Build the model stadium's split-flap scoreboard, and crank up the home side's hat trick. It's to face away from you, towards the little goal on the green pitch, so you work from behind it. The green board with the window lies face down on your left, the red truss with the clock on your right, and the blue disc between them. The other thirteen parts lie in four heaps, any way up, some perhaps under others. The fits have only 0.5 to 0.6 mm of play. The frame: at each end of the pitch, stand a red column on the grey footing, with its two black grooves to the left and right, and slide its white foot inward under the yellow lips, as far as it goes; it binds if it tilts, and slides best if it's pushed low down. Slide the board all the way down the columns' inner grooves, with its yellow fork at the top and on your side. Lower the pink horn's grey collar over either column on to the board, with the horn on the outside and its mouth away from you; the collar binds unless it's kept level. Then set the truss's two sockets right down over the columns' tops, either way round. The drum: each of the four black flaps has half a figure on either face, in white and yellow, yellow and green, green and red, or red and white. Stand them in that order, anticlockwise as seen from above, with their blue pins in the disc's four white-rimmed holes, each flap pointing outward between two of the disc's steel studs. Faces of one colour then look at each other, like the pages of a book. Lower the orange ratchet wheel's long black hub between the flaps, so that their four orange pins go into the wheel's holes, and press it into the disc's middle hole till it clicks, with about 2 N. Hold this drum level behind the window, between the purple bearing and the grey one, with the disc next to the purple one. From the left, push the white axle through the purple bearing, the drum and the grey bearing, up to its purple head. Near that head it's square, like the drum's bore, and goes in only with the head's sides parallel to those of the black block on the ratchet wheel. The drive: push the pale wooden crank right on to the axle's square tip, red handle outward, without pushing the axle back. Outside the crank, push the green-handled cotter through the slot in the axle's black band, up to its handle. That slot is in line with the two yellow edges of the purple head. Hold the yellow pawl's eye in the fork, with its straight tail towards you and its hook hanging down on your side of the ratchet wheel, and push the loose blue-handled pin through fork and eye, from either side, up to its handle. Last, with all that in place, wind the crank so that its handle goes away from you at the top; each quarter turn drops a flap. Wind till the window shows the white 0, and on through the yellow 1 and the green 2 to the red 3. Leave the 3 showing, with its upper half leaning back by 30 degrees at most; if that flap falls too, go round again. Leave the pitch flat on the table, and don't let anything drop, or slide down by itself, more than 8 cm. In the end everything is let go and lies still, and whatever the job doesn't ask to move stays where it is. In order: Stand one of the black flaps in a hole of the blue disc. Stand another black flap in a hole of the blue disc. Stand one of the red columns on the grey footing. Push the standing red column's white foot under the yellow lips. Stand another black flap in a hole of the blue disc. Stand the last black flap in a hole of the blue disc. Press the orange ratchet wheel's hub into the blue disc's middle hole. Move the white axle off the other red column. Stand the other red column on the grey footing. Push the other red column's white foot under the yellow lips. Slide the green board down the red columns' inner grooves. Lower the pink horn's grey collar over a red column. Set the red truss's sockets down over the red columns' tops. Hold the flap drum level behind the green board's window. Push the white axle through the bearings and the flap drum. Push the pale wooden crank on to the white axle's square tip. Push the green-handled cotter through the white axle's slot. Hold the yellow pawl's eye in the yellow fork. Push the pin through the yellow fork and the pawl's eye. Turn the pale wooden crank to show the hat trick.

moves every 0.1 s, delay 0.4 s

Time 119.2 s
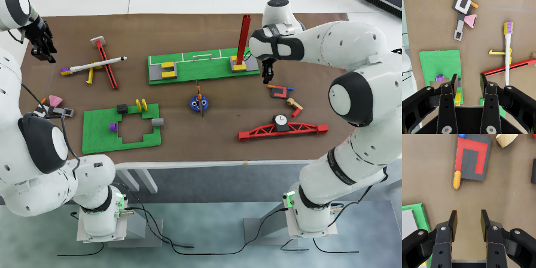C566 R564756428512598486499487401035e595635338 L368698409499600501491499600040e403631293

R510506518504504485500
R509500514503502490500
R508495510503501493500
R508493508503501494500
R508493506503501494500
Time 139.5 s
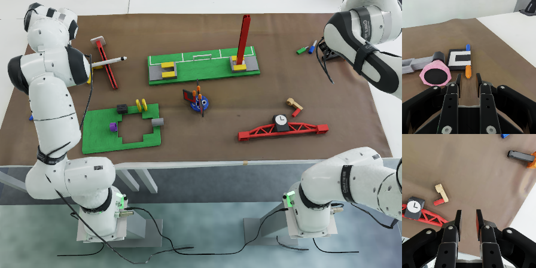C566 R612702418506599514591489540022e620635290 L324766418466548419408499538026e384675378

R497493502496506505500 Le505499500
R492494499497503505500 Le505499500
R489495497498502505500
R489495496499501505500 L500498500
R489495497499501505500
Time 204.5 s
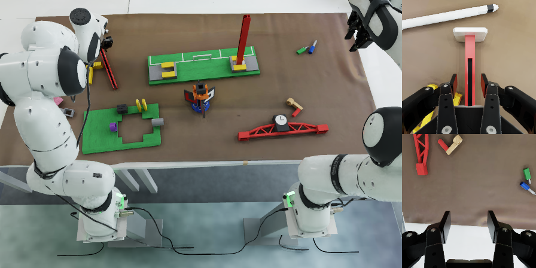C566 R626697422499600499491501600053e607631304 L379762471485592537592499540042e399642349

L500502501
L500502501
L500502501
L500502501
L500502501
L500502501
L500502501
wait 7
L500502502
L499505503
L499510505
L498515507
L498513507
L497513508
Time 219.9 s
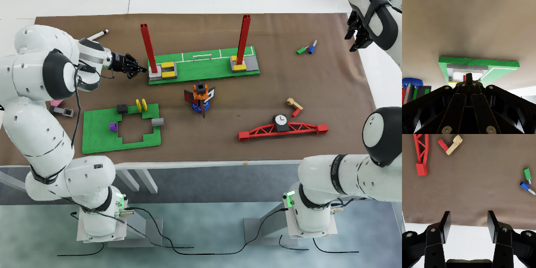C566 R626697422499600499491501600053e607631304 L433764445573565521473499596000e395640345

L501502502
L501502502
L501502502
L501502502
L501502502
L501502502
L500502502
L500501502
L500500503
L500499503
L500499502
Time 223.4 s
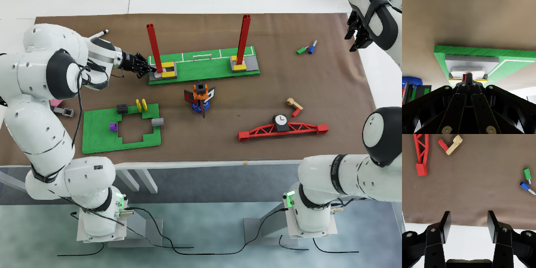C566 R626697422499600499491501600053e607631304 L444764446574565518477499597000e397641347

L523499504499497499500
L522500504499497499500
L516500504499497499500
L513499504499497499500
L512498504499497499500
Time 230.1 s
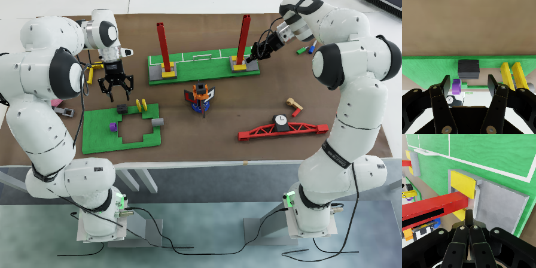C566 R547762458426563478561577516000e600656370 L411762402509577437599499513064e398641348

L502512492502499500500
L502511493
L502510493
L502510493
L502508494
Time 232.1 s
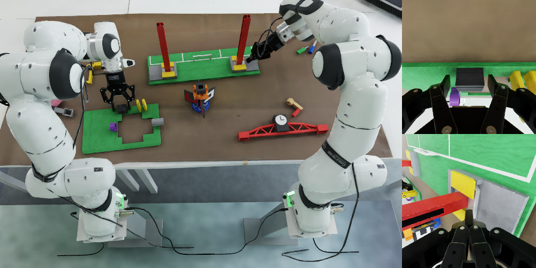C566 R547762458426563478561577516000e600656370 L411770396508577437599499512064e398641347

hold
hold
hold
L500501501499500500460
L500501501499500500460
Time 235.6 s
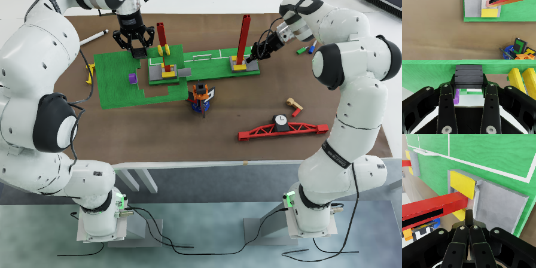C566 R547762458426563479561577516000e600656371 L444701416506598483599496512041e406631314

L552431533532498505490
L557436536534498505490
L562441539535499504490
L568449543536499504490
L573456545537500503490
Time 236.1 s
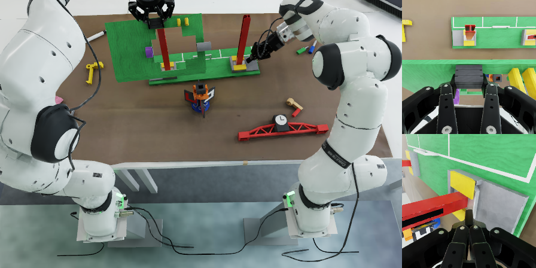C566 R547762458426563479561577516000e600656371 L461676426500599515599498511041e408631312

L571465542535500502490
L567471539533501501490
L552477530526501501490
L540479523521501500490
L524479514514501500490
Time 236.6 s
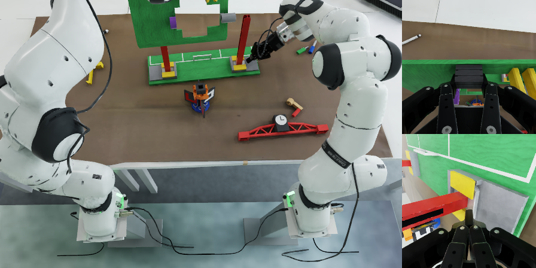C566 R547762458426563479561577516000e600656371 L483659440492584554599501513041e412632316

L514478508510501500490
L507477503507501500490
L505477501507501500490
L504478500507501500490
L504479500507501500490
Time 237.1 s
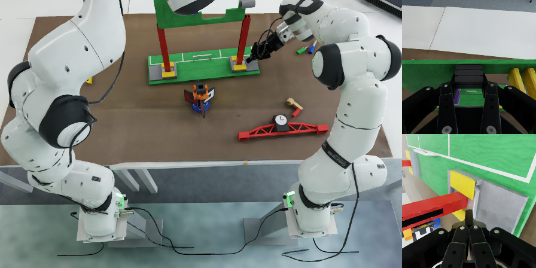C566 R547762458426563479561577516000e600656371 L498657450490568572599500513041e416634325

L504482500506501500490
L502488500504501500490
L500494499
L498499499
L497501499
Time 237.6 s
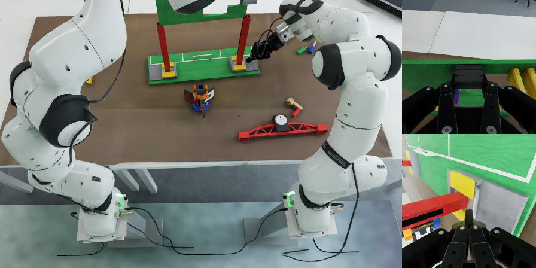C566 R547762458426563479561577516000e600656371 L500654451491566575599500513041e416634325

L497501499
L497501499
L498501498
L498501498
L498501498
R499501500 L498502498
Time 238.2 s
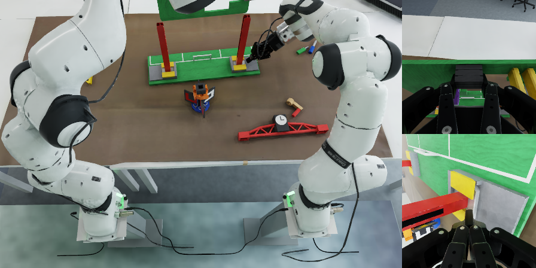C566 R547762458426563479561577516000e600656371 L500651451491564577599499512041e416634325

R497501500 L498502498
R494500499 L499503498
R492500499 L500504498
R491500499 L500505498
R491500499 L500505499
R491500498 L500505499
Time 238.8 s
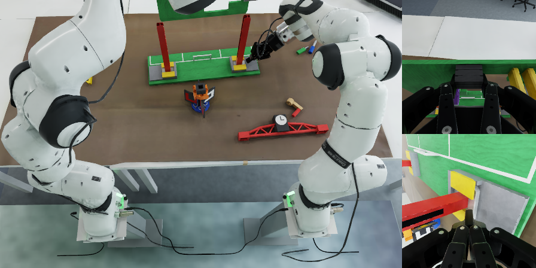C566 R547762458426563479561577516000e599656371 L500652451491564577599500512041e416634325

R490500498 L500504500
R493500498 L500503500
R493499497 L500502500501500500490
R490498496499501501500 L500502500
R490498496 L500502500
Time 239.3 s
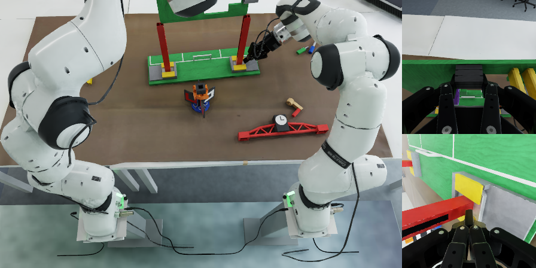C566 R543762457426563478561577517000e598656371 L500654451491564577599500512041e416634324

R488498495 L499502500
R486498495 L499502500
R486498495
R486498495
R486498495 L499500502
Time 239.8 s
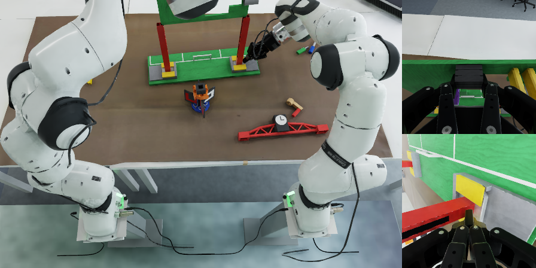C566 R543762458426563479561577517000e598656371 L501655450491564577599499512041e416634324

R486498495 L499501502
R486498495 L500504502
R486498495 L500506502
R486498495 L500508501
R486498495 L499509501
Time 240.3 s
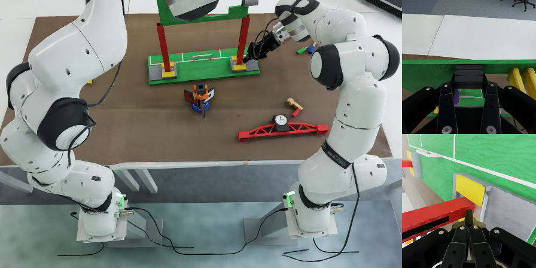C566 R543762458426563479561577517000e598656371 L501656450491563577599499512041e416634323

R486497495 L499509501
R486497495 L499509501
R486497495 L500507501
R486497495 L500507500
R486497494 L500508500
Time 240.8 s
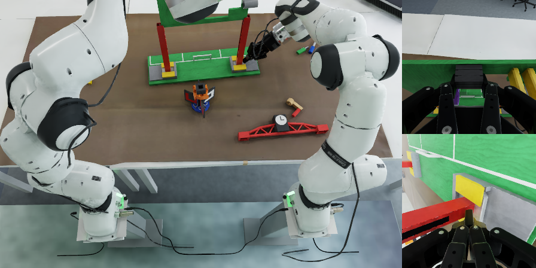C566 R543762458426564479561577517000e598656371 L501659450491563577599500512041e415633323

R486497494 L500508500
R486497494 L500509501
R486497494 L500509501
R486497494 L500507501
R486497494 L500506500
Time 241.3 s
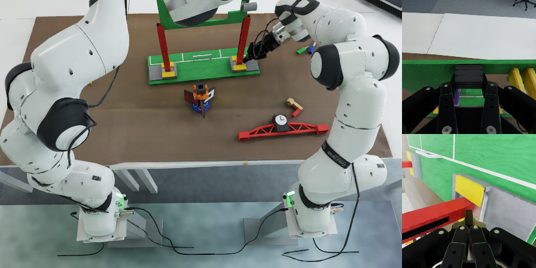C566 R543762458426564479561577517000e598656371 L500662450491563577599500512041e415633323

R486497494 L500506500
R486497494 L500508500
R486497494 L500509500
R486497494 L501510500
R486497494 L500508501
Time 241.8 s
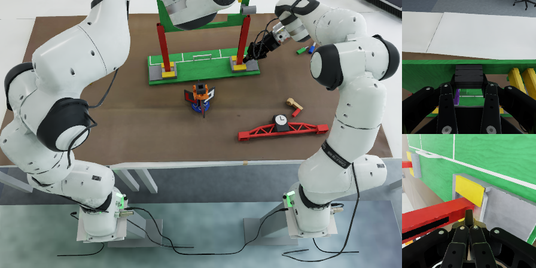C566 R543762458426564479561577517000e598656371 L500665450491563577599500512041e415633323

R486497494 L500508501
R486497494 L500508501
R486497494 L500509500
R486497494 L501510500
R486497494 L501510500
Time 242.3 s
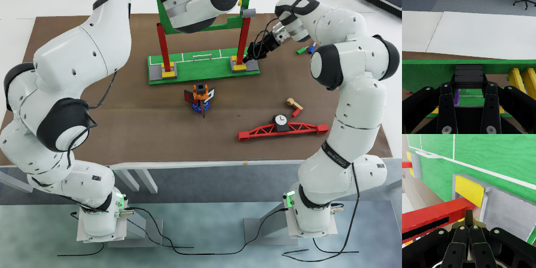C566 R543762458426564479561577517000e598656371 L501668450491563577599500512041e415633323

R486497494 L501507500
R486497494 L501507501
R486497494 L501507501
R486497494 L501509501
R486497494 L501510501
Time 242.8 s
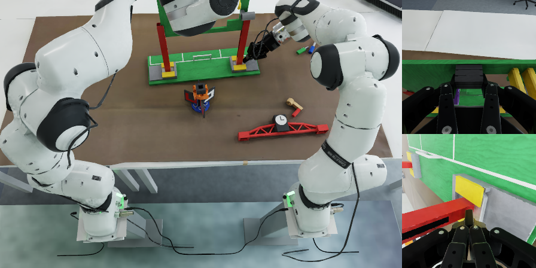C566 R543762458426564479561577517000e598656371 L501672450491563577599500512041e415633323

R486497494 L501510501
R486497494 L501507501
R486497494 L501507501
R486497494 L501507501
R486497494 L501508501
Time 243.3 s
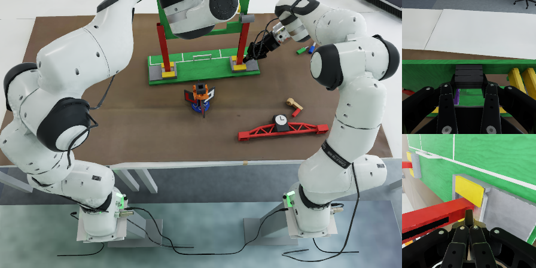C566 R543762458426564479561577517000e598656371 L501675450491563577599500512041e415633323

R486497494 L501509501
R486497494 L501509501
R486497494 L502507501
R486497494 L502507502
R486497493 L502507502
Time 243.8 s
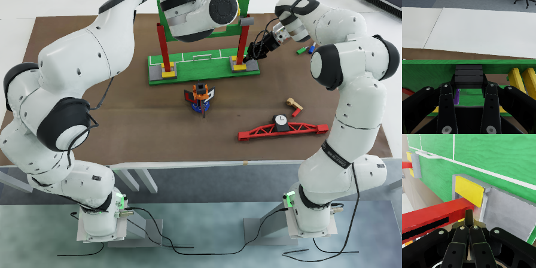C566 R543762458426564479561577517000e598656371 L500678450491563577599500512041e415633323

R486497493 L502509502500500499490
R486497493 L502510502
R486497493 L502510502
R486497493 L502507502
R486497493 L503507502
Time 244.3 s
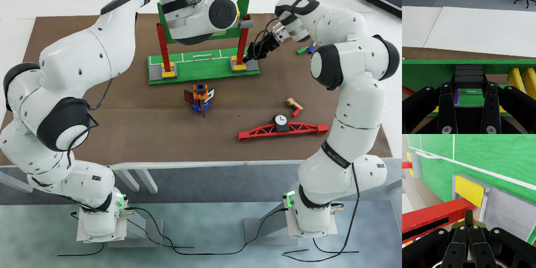C566 R543763458426564479561577517000e598656371 L500681450491563577599500512041e415633323

R487497493 L503508502
R487497493 L503509502
R487496493 L503511502
R487497493 L503511503
R487497493 L504509503
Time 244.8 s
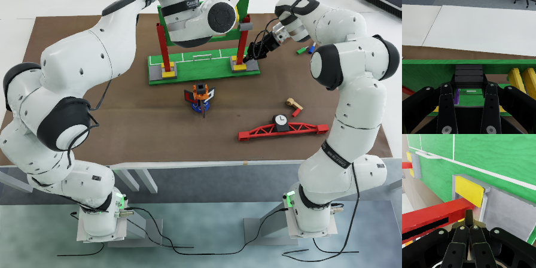C566 R543763458426564479561577517000e598656371 L500684450491563577599499512041e415633323

R487497493 L504509503
R487497493 L504510503
R487497493 L504512503500500499490
R487497493 L504514503
R487496493 L504515503
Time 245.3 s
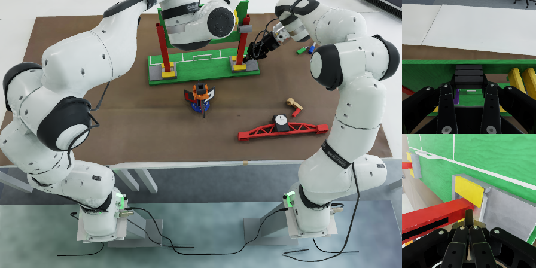C566 R543763458426564480561577517000e598656371 L500687450491563578599499512041e415633323

R487496493 L504513503
R487496493 L505512503
R487496493 L505513503
R487496493 L505516503
R487496493 L505518503
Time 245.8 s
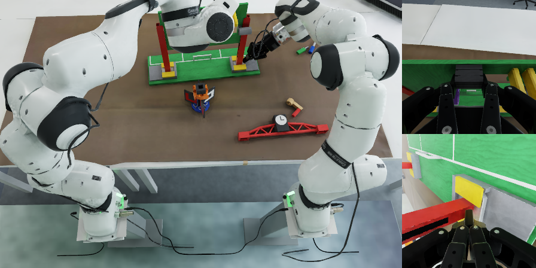C566 R543763458426564480561577517000e598656371 L500690449492562578599499512041e415633323

R487496493 L505520503
R487496493 L505519503
R487496493 L505519503
R487496493 L505518503
R487496493 L505517502
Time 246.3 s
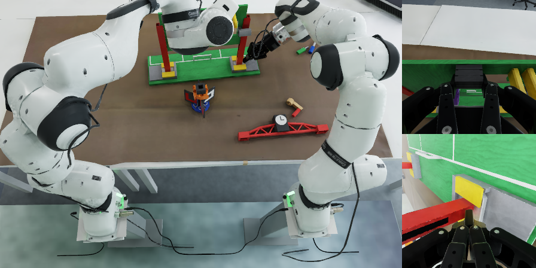C566 R543763458426564480561577517000e598656371 L500691450492561579599499511041e415633323

R487496493 L505517502
R487496493 L505518502
R487496493 L505516502
R487496493 L505517502
R487496493 L505518502
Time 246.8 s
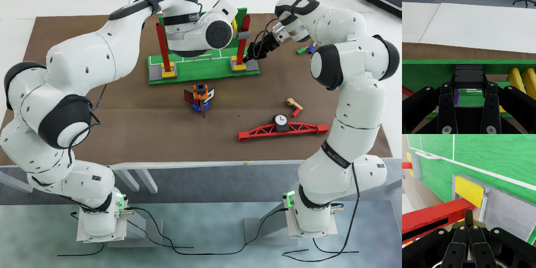C566 R543763458426564480561577517000e598656371 L500695450492561579599499511041e415634324

R487496493 L505519502
R487496493 L505520502
R487496493 L505521502
R487496493 L505518502
R487496493 L505518502
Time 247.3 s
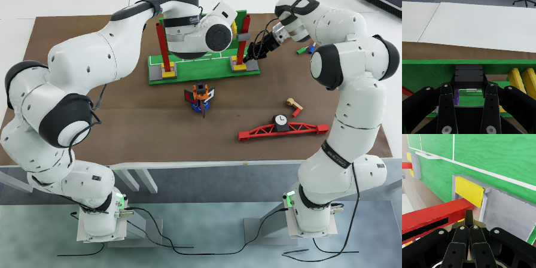C566 R543763458426564480561577517000e598656371 L500698450492561579599498511041e415634325

R487496493 L505518502
R487496493 L505518502
R487496493 L505519502
R487496493 L505519502
R487496493 L505517502
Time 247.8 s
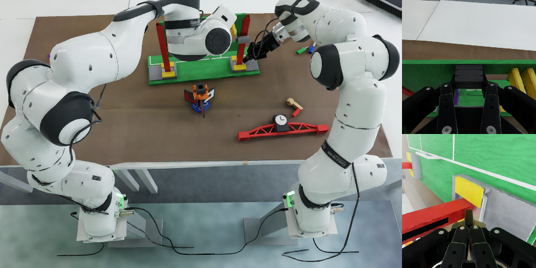C566 R543763458426564480561577517000e598656371 L500702450492561579599498511041e415634326

R487496493 L505517502
R487496493 L505517501
R487496493 L505518501
R487496493 L505517501
R487496493 L505518501
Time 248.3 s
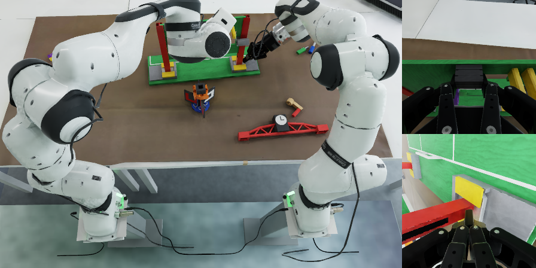C566 R543763458426564480561577517000e598656371 L500705450492561578599498511041e415634327

R487496493 L504519501
R487496493 L504520501
R487496493 L504521501499499501490
R487496493 L504519501
R487496493 L504518501
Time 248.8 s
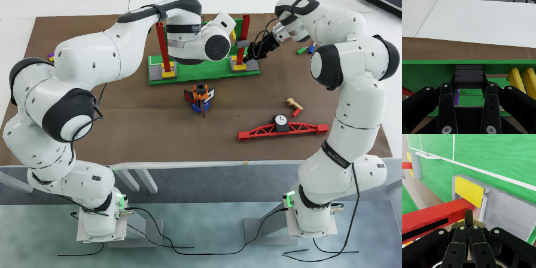C566 R543763458426564480561577517000e598656371 L500708450493561579599498511041e416635328

R487496493 L504515501
R487496493 L504512501
R487496493 L504510501
R487496493 L504509501
R487496493 L504508501
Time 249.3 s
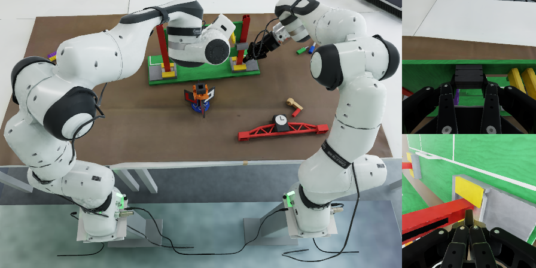C566 R543763458426564480561577517000e598656371 L500711450493561579599498511041e416635329

R487496493 L503506501
R487496493 L503504502
R487496493 L503504502
R487496493 L502504502
R487496493 L503504501
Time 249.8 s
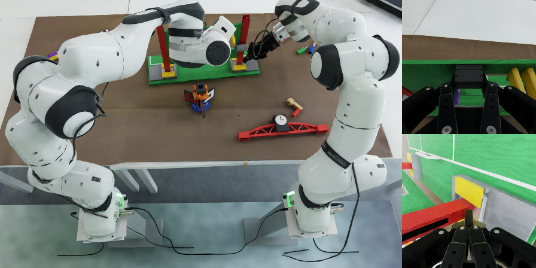C566 R543763458426564480561577517000e598656371 L500713450492561579599499511041e416636330

R487496493 L502504501
R487496493 L502504501
R487496493 L502504501
R487496492 L502504501
R490497494 L502503500499501500516
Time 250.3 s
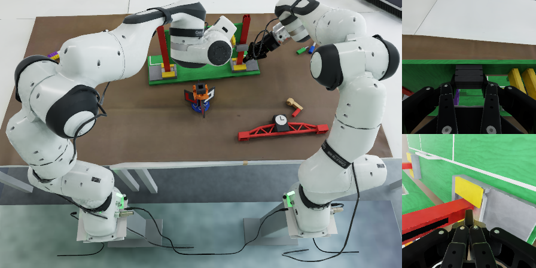C566 R543763458426564480561577517000e598656371 L500713450491561578599500512041e417636331

R494497495 L501502500499500500516
R504495494500499500514 L501502499499500500516
R514493494501498499505 L500501499500500500511
R529484489506494496513 L500496499
R540474482510490494500 L499493499
R554461472516484490515 L499487495
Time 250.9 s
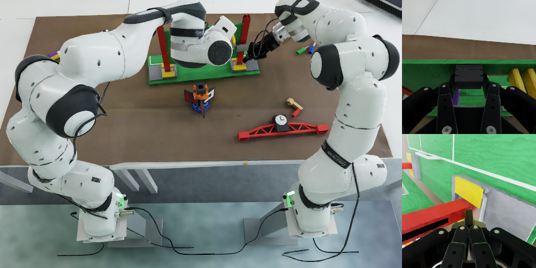C566 R543763458426564480561577517000e598656370 L500713450490562578599500512051e417636331

R562451462519480487508 L499483491
R565444453520477486514 L496474482501500499500
R565442448520476485507 L492467474500499498500
R565443446520474484515 L476463467498497496500
R565446446519473484508 L461462462497496495500
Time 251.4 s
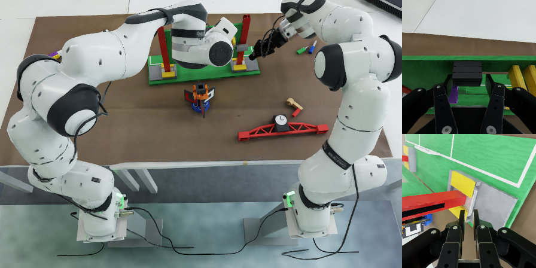C566 R553758459430569482563571532017e600652366 L501715450491562578599500512057e417636331

R564449447517472483511 L437470462496494492500
R565450448516472483500 L419478464495493488500
R565451449515472483500 L404487467494491486500
R565452450514471483500 L397493468493490485500
R565452450512471482500 L397499467493489484495
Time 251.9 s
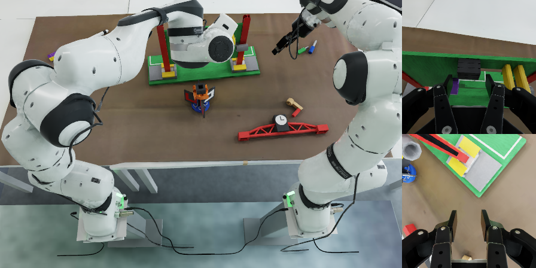C566 R575737450448585487557545568036e603639346 L500707443491566575598494516057e415634323

R565452450511471481500 L401502465493489484495
R565452451509470481500 L406506464493489483493
R565452451508470481500 L410509464493489483500
R561456454506473482500 L413511464493489483495
R556461457505475483500 L415513465493489483500
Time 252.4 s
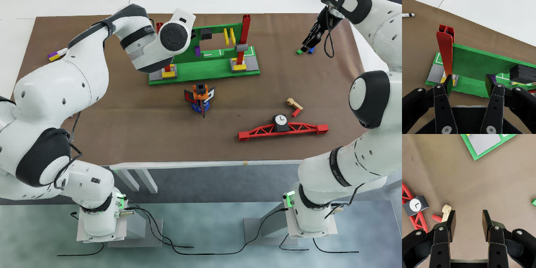C566 R598718439470595492533518592039e606632327 L469706435494575565593480532054e405631300

R545472463502481486500 L418516466493489484495
R535481468501486488500 L420518466493488484500
R524491474499492491500 L422521466493488485500
R517498479498496493500 L424522466493488485500
R514502481497498495500 L424524468493488486500
